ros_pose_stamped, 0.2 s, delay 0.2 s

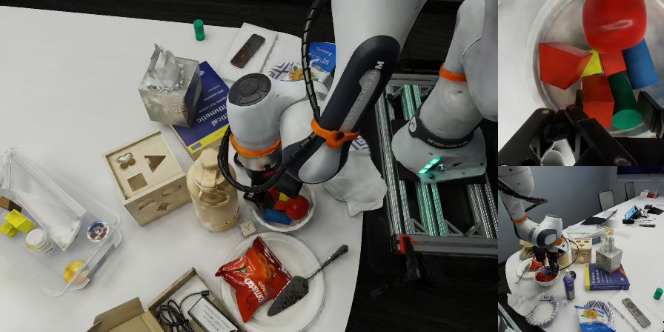R 372 141 51, -14 10 -99, 43 90 3, 58. Camera 398 478 848, 2 -45 -89, -100 -5 0
pose: {position: {x: 0.3722, y: 0.1409, z: 0.0510}, orientation: {x: -0.217, y: -0.972, z: -0.033, w: 0.077}}
gripper: {position: 0.0579}

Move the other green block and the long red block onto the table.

pose: {position: {x: 0.3724, y: 0.1411, z: 0.0500}, orientation: {x: -0.218, y: -0.972, z: -0.034, w: 0.077}}
gripper: {position: 0.0152}
